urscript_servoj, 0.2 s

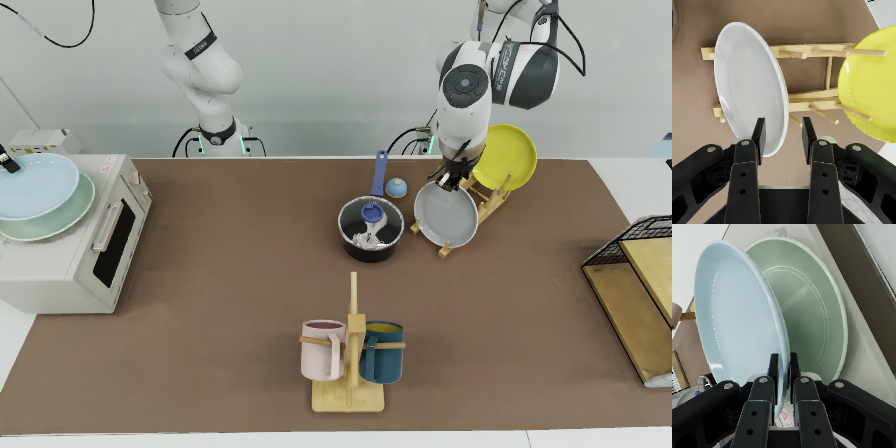R joints -24 3 -32 -106 43 91 -28, 442 -728 282, 41 54 -73, -41 -60 -68, 11. L joints -54 -3 26 -110 11 88 113, 438 277 221, -25 29 -92, -60 70 38, 35. Camera 1043 -39 889, -58 2 -81, 2 100 1
servoj([-0.4220, 0.0574, -0.5568, -1.8446, 0.7425, 1.5938, -0.4839]) # right
rq_move(223) # right
servoj([-0.9431, -0.0492, 0.4479, -1.9214, 0.1899, 1.5400, 1.9770]) # left
rq_move(153) # left

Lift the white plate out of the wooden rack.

servoj([-0.4321, 0.1238, -0.5582, -1.7891, 0.7507, 1.5570, -0.4933]) # right
rq_move(255) # right
servoj([-0.9411, -0.0438, 0.4482, -1.9097, 0.1867, 1.5382, 1.9820]) # left
rq_move(154) # left
